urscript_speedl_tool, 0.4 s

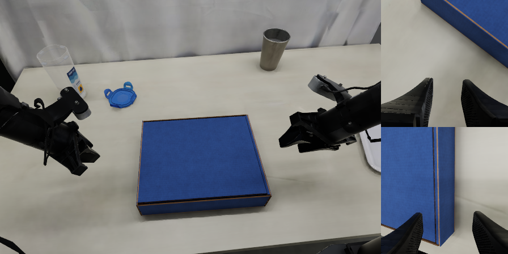R 213 416 288, -50 85 14, 87 50 6, 49. L -223 425 278, 31 92 24, 63 -1 -78, 29. Camera 548, -1 78 63, 100 2 0

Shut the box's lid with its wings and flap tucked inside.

speedl(in_tool([0.000, 0.017, -0.024, -0.01, -0.01, 0.00]), a=5) # right
rq_move(127) # right
speedl(in_tool([-0.011, -0.008, -0.023, 0.00, 0.01, -0.01]), a=5) # left
rq_move(178) # left
